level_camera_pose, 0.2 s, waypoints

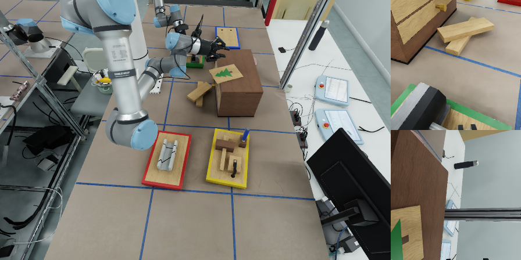R 166 632 944, 87 38 30, 38 -92 7, 40. L -63 907 1346, 25 71 -66, -93 0 -36, 12. Camera 1006, 1 82 57, 100 -1 0
R542658486587538530538408507040 L484727587525571434407500464012

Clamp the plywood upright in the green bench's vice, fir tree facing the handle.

R529681483588536532535407510040 L484727586526571434407501464000
